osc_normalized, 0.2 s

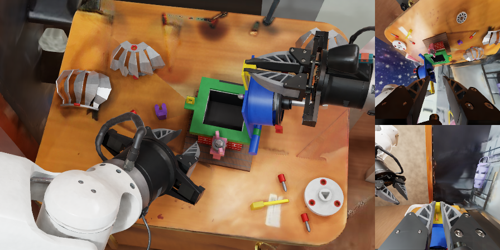R 465 -89 245, 23 97 -7, 97 -23 0, 12. L 365 16 230, 62 -44 -65, 57 82 -1, 29. Camera 95 19 924, 39 -1 -92, -2 -100 0

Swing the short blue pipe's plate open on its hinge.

[-0.006, -0.021, 0.003, 0.034, -0.014, 0.008, 1.00, 0.000, 0.000, 0.000, 0.000, 0.000, 0.000, 0.27]
